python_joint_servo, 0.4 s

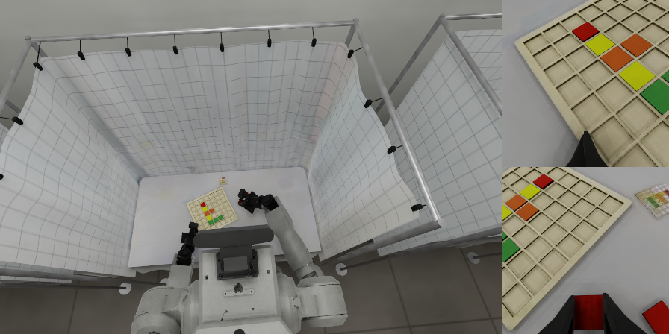R joints 4 -15 19 100 16 -32 54, 476 -2 46, 28 71 -64, 90 -42 -7, 22. L joints -38 14 -1 -118 -1 26 7, 358 239 19, 78 -13 -62, -24 -96 -11, 0. Camera 37 -30 1355, 44 -3 -90, -7 -100 0
right.servo_j([0.069, -0.257, 0.335, 1.754, 0.287, -0.556, 0.938])
right.gripper.move(0.022)
left.servo_j([-0.672, 0.241, -0.014, -2.056, -0.009, 0.453, 0.120])
left.gripper.move(0.000)

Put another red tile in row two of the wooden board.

right.servo_j([-0.143, -0.259, 0.504, 1.604, 0.327, -0.467, 1.097])
right.gripper.move(0.016)
